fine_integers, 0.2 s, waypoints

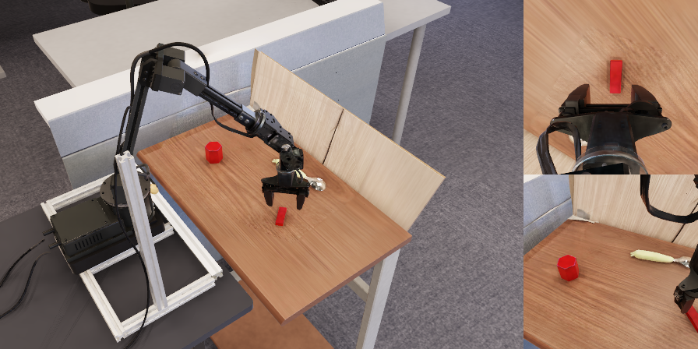R 285 -153 40, 3 0 -100, -71 70 -2, 52. Camera -177 -763 798, 41 62 -67, 83 -56 -1
28515,-15257,4003,-12071,28680,-168,5180

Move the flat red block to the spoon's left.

27859,-15405,3610,-12077,28847,13,5180
